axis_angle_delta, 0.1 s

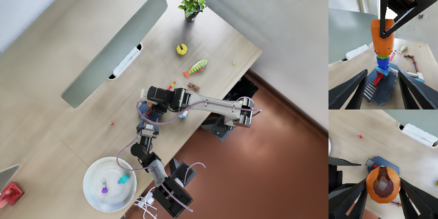R 368 -19 220, 41 24 -88, 50 -87 0, 58. L 328 60 155, 49 -85 -18, -87 -50 0, 62. Camera 240 50 1176, 7 -7 -100, -75 -66 0

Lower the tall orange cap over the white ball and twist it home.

right position: 0.1 0.1 -0.3; rotation: -0.01 -1.00 -0.01 1.0; gripper: 1.7
left position: 0.0 0.0 0.0
